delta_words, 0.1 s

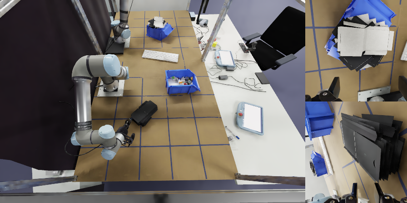R -183 887 335, 26 49 83, -34 85 -40, 28. L 54 598 1730, -9 96 -28, 5 -27 -96, 87. Camera 1018, -1 87 49, 100 1 0

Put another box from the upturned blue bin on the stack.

R left 1 up 2 tipaway 0 open 1
